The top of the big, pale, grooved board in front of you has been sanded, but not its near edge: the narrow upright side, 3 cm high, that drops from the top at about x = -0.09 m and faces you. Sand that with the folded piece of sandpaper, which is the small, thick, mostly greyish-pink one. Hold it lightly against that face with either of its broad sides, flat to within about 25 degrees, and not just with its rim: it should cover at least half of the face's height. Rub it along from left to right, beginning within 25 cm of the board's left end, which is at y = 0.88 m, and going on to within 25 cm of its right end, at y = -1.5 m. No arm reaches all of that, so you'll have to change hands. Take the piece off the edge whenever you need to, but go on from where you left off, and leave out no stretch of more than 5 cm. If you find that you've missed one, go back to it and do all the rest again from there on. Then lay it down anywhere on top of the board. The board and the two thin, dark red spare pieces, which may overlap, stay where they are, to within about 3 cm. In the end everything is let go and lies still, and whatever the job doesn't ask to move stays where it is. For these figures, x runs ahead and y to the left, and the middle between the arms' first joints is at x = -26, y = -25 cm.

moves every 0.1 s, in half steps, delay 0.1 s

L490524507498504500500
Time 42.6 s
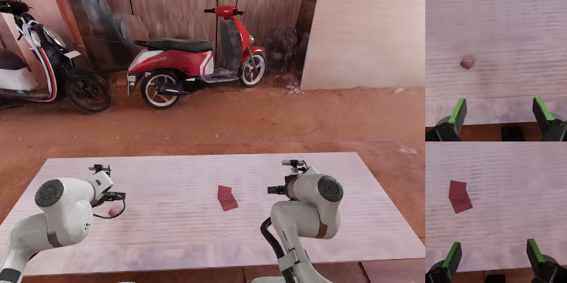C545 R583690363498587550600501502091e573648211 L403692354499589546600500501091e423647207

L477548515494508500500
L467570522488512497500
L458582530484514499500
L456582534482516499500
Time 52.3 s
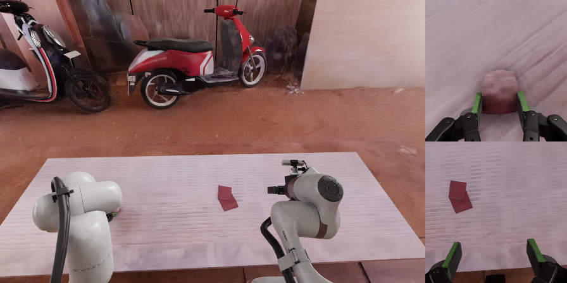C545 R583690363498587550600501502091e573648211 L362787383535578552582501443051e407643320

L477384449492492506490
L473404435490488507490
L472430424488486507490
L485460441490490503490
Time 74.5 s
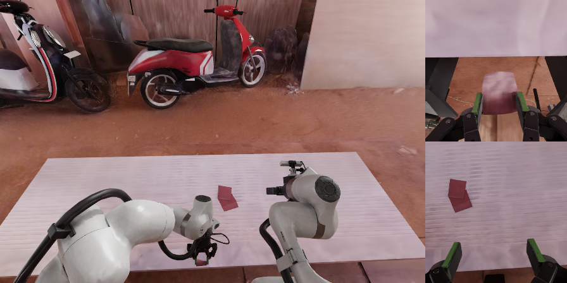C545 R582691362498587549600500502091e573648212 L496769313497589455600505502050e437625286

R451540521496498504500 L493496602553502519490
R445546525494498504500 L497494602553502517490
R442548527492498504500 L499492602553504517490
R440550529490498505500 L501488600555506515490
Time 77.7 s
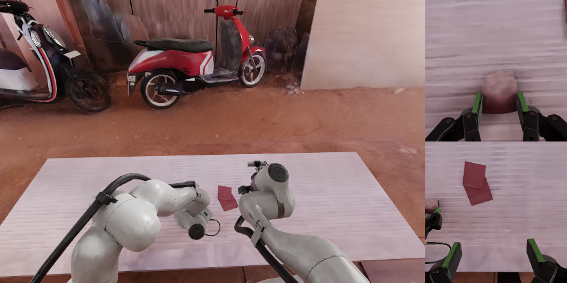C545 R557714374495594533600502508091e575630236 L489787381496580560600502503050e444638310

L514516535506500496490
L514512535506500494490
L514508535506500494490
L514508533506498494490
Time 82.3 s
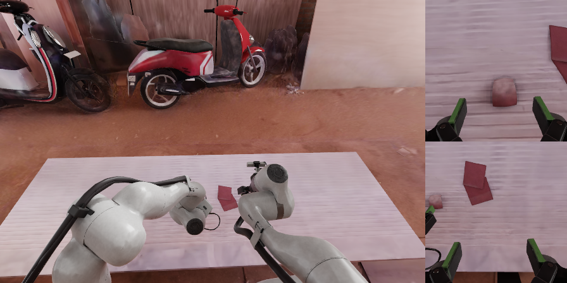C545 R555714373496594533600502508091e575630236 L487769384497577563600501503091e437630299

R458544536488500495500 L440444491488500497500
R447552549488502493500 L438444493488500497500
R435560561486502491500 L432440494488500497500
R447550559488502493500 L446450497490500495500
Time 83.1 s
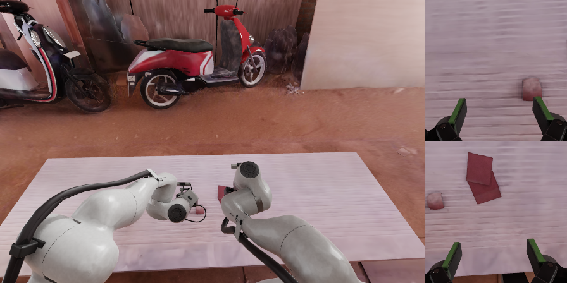C545 R542726377504596526600494505091e569623252 L469754383495582556600503504091e425623283

R451558559501508484500 L446436501496502494500
R451562559505508482500 L446432499496502494500
R441570559511510481500 L440424501496504494500
R447560549507506488500 L452436501498504492500
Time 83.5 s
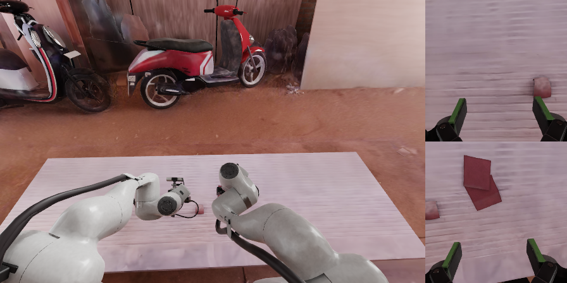C545 R535732382516595527599483500091e564622264 L459747383495584553600503504091e420621274

R442566543510504495500 L454430502500502492500
R440568539514502499500 L456426500500502492500
R432576532518502499500 L452418501500502494500
R443564525512500503500 L460432502
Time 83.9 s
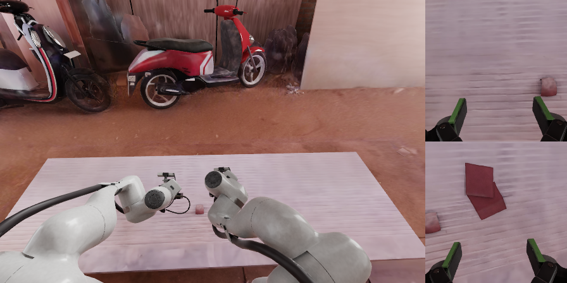C545 R528740384523591534597477494091e561621273 L451738383496585552600502504091e415621265

R437568519512496509484 L456430500500502496500
R433570518515492511484 L452428497
R425578516517492513484 L444420501496502496500
R437572509509494515500 L458432502
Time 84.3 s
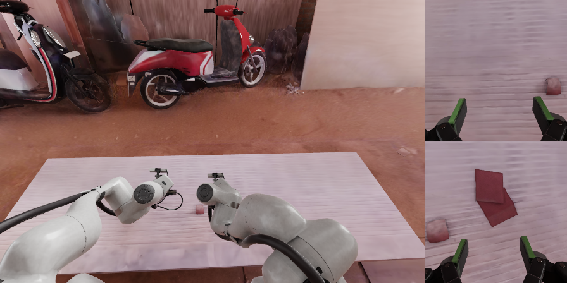C545 R521747385523587544597478493075e560622280 L443730383496586551600502504091e408622256

R432576504507492516500 L456428502498502494500
R428576506509490519500 L452426503498502494500
R418582506511488521500 L442420505496502494500
R430572502505490518500 L455430510498502494500
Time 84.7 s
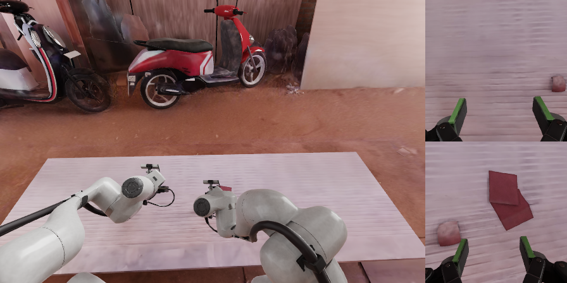C545 R514755384517583553598483494075e560623289 L435723382496587549600502505091e402625248

R424578500503490518500 L455426512498502494500
R418578502505488518500 L457428514498502494500
R418580502507488518500 L455428516496504496500
R430576502503490514500 L461432516498504496500
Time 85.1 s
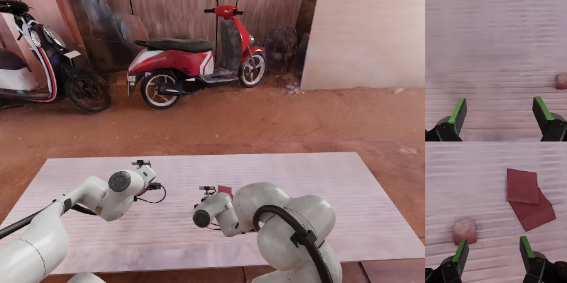C545 R505763383508580559600491498075e560626298 L427716381496588547600502505091e397628242

R438572505501492512500 L477446517500504494500
R445564509499494510500 L491460516500502494500
R451558509500494508500 L501472516500502494500
R458554508500494506500 L503474516500504494500
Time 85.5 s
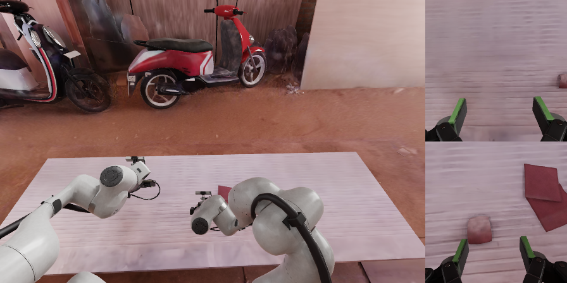C545 R498769382503579562600496501075e558630307 L423711381495589546600502505091e395629240

R462550506500496506500 L503474518500504494500
R466546506500496506500 L501474518502502494500
R468544504500496504500 L497478516
R470544504498496504500 L497486512
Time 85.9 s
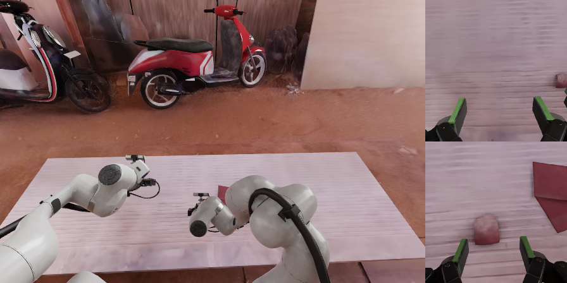C545 R495772383500578563600498502075e557632311 L423710382498588547600500504091e394629240

R470544504498496504500 L500494506
R472542505498496504500
R478538505
R482536503
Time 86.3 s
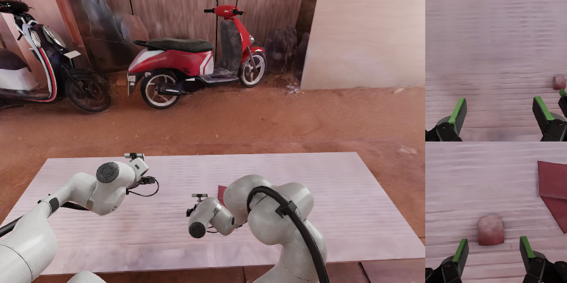C545 R493774383500577564600498503075e557633313 L423708383499588547600500504091e394629240

R484532503
R484530503
R484530503
R486530501
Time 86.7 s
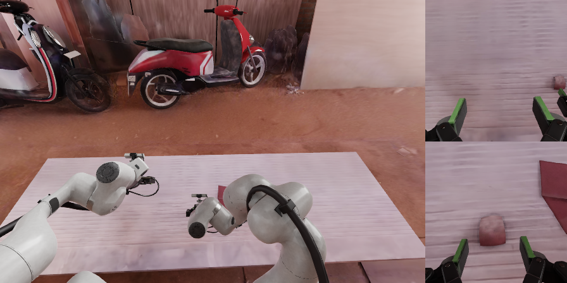C545 R492775383499577564600499503075e556634314 L423708383499588547600500504091e394629240

R490526499
R494516500
R498506500
hold
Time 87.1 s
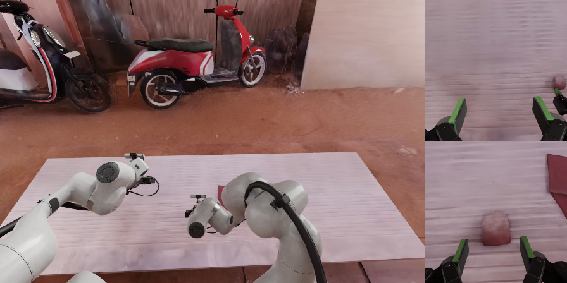C545 R491779383498578562600500504075e556637318 L423708383499588547600500504091e394629240

R502492500
R502490498
R504490498
R504490498
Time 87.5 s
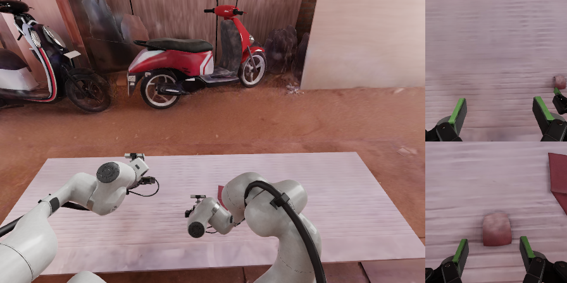C545 R490780383498578562600500504075e556637319 L423708383498588547600500504091e394629240

R504490498
R504490498
R504490498
R504492498
R504494496
R504496494
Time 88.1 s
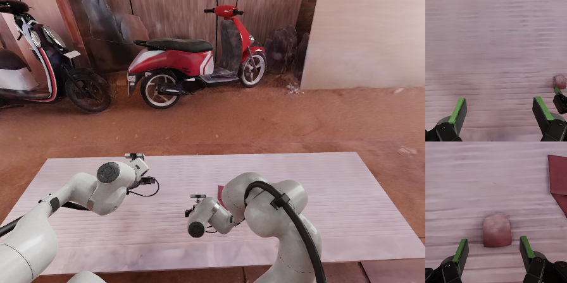C545 R490779384498578563600500504075e556637318 L423708383498588547600500504091e394629240

R504498494
R502500494
R500500494
hold
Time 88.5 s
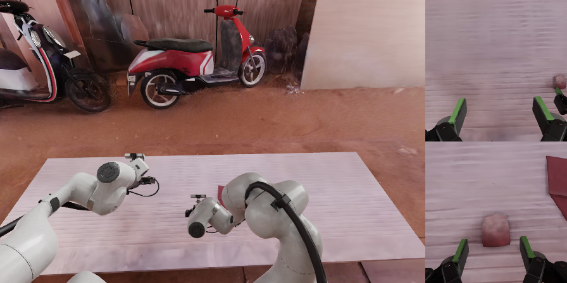C545 R491778384498578563600499504075e556636318 L423708383498588547600500504091e394629240

hold
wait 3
R502510508
R503520516500498502500
R503532522
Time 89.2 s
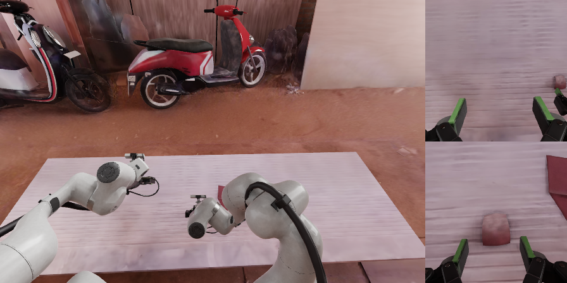C545 R491778383498578563600500504075e556636317 L423708383498588547600500504091e394629240

R505542526
R501548522
R495554518
R491554518
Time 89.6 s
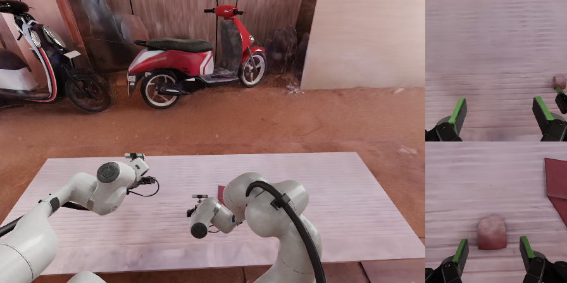C545 R493780385497577564600500505075e556637318 L423708383498588547600500504091e394629240

R489552517
R489546517
R487546517
R487546517
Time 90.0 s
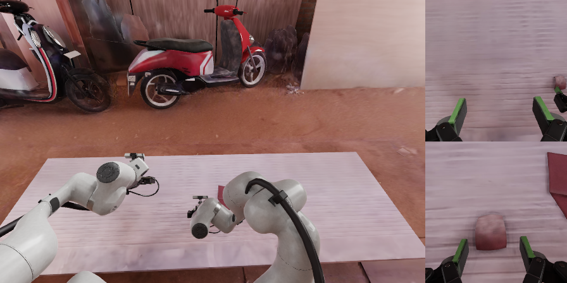C545 R493783385497577563600500505075e556639321 L423708383498588547600500504091e394629240

R489548517
R489544515
R489540515
R487534515
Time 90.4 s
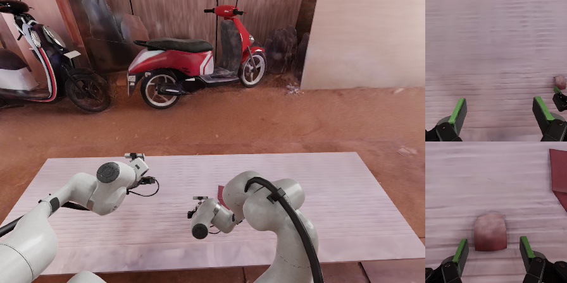C545 R493785385497578563600500505075e556640323 L423708383498588547600500504091e394629240

R487530515
R489528515
R489528515
R491528512
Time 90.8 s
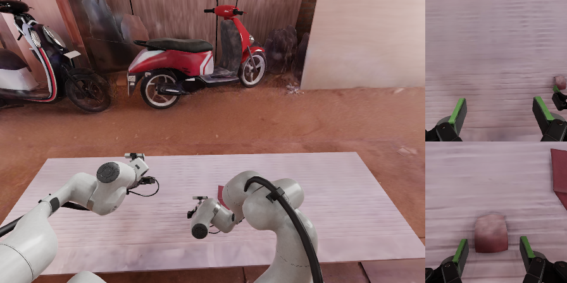C545 R493786386497577563600500505075e555641324 L423708383498588547600500504091e394629240

R492526506
R496518500
R498508498
hold
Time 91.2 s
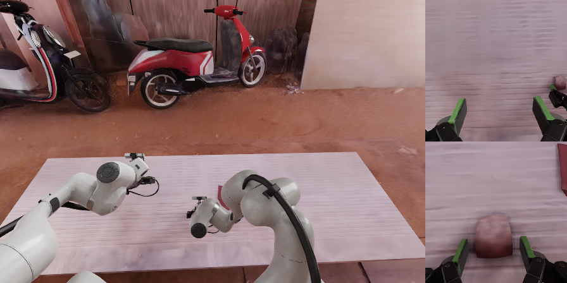C545 R491790387497578563600500505075e555644327 L423708383498588547600500504091e394629240

R502492500
R502490500
R502490500
R502490498
R504490498
R504490498
R504490498
R504492498
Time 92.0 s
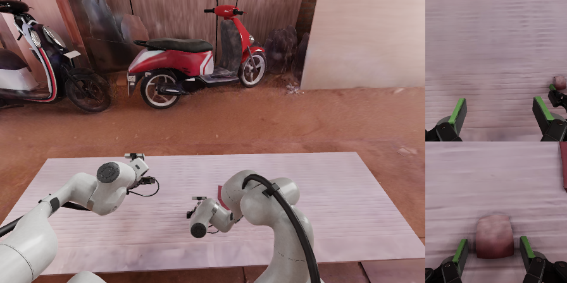C545 R491790387497578562600501505075e555645328 L423708383498588547600500504091e394629240

R504492496
R504496494
R504498494
R504500494
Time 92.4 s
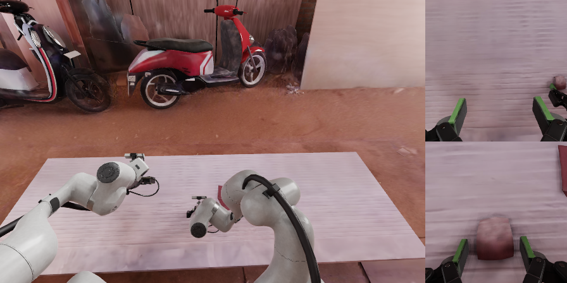C545 R491789388497578563600500505075e555644327 L423708383498588547600500504091e394629240

R502500496
hold
hold
hold
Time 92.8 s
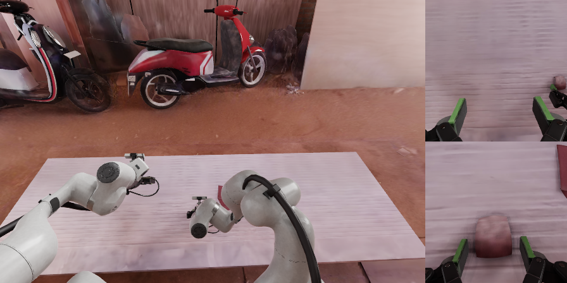C545 R492789387497578563600500505075e555644327 L423708383498588547600500504091e394629240

hold
R500502500498498500460
R500502500498498500460
R500502500498498500460
R500502500498498500460
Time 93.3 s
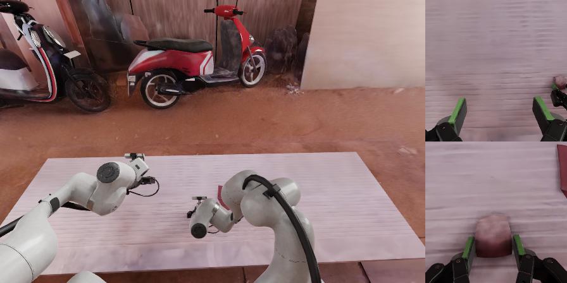C545 R492789387497578563600500505054e555644327 L423708383498588547600500504091e394629240

R500502500500498500460
R500502500500498500460
R500502500500500500460
R502502500
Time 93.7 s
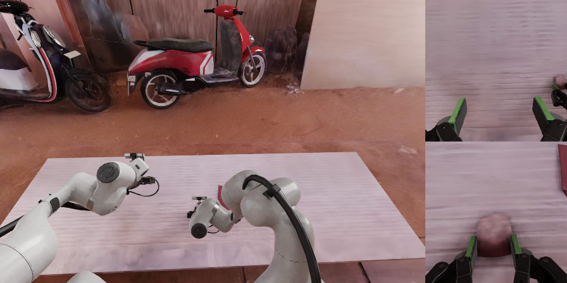C545 R491789387496578563600500506050e555644327 L423708383498588547600500504091e394629240

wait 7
R500474500
R500446500
R499406482494500498490
R500374464488500493490
R501380438484498491490
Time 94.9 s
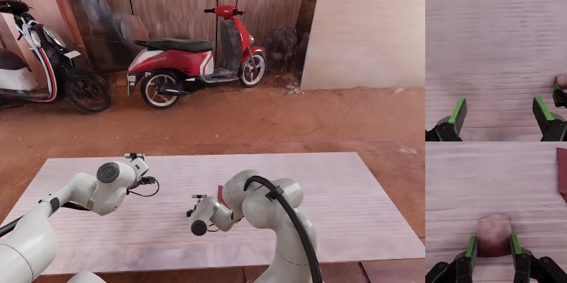C545 R491784386496580560600501506050e556640323 L423708383498588547600500504091e394629240

R504400418483498489490
R509428404481500489490
R510458424484500491490
R510470424484500491490
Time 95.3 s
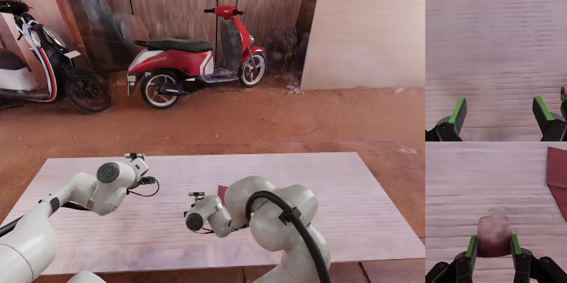C545 R490770375499586551600497507050e557630308 L423708383498588547600500504091e394629240

R508478420480500493490
R505478410478500491490
R504476430484500493490
R502472430488500495490
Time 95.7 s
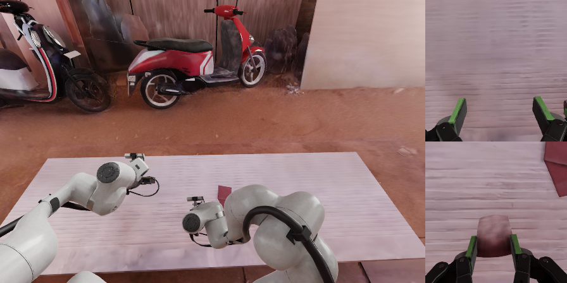C545 R491769363503591541599493508050e557626298 L423708383498588547600500504091e394629240

R502470424488500497490
R503468412486500497490
R502470432490498497490
R496472428490498501490
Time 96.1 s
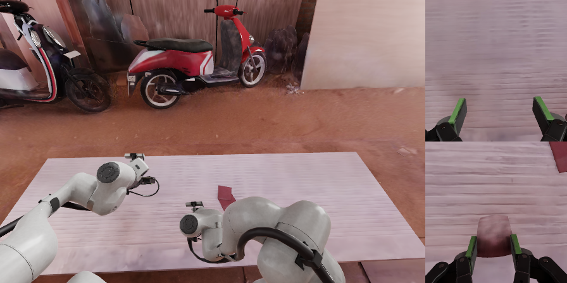C545 R491767352504595532599492508050e556624288 L423708383498588547600500504091e394629240

R488476421486500507490
R481480409481500509490
R473486406471500511490
R467494406463502510490
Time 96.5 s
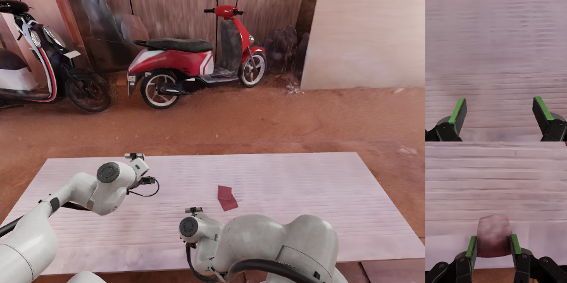C545 R489765339502597522600496508050e556622277 L423708383498588547600500504091e394629240

R473496435472500507490
R471504438464500502490
R467508434456502500490
R456512426446502499490
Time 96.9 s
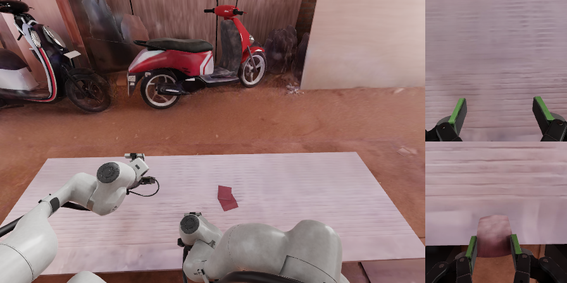C545 R487765329499600508600501507050e557622274 L423708383498588547600500504091e394629240

R442516419440502499490
R436522415436500499490
R433526412434500499490
R434526414436502499490
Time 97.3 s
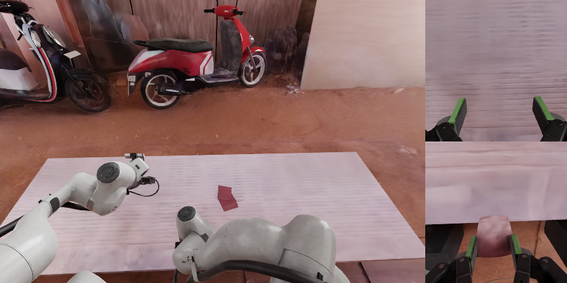C545 R485766319501599485600500505050e555623278 L423708383498588547600500504091e394629240

R436524423440502501490
R442520431448502501490
R451512449460500502490
R456506456466500502490
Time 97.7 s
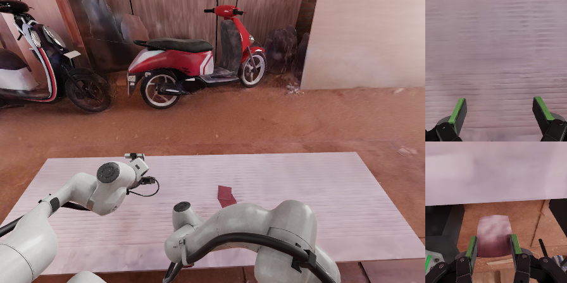C545 R480769310503593463600499504050e551625289 L423708383498588547600500504091e394629240

R460500458470500502490
R462498458472500503490
R464498460472500503490
R464498462474500503490
